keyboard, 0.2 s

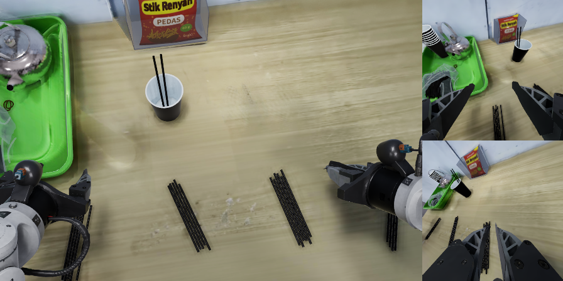R 211 877 277, -54 69 49, 84 43 33, 16. L -251 836 259, 10 71 69, 99 -1 -14, 81. Camera 980, 0 94 35, 100 0 0

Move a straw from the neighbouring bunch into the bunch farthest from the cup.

R> a11 f14 s11 k2 q1 l7 x1
